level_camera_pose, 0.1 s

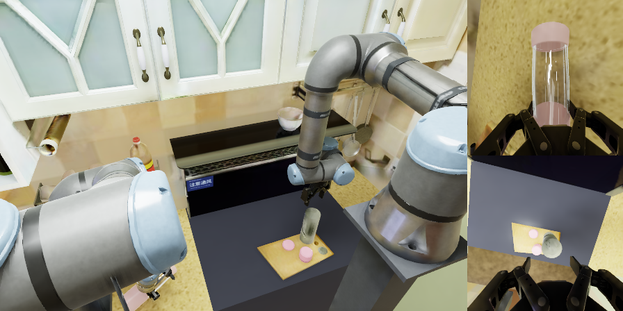R 354 909 861, 0 100 0, 85 0 53, 87. L -370 1157 597, -28 92 28, 68 39 -62, 74. Camera 1203, 0 61 80, 100 0 0
R588727465500600500585500553087 L407789399472592528568539438074

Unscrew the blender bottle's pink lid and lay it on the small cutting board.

R572724463500600495590502544088 L419778404486591540572537442034
